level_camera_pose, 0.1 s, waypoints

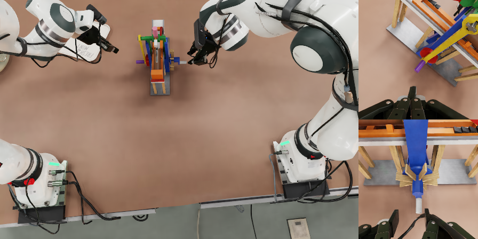R 41 1002 642, -61 79 -2, -3 0 100, 45. L -279 941 642, 56 83 2, 55 -35 -75, 0. Camera 1088, -1 94 33, 100 1 0
R510750411439579498497500600045 L430735411556583502555465425000

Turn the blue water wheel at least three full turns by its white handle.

R509754413443582499498500600044 L424722404558582501569452445000
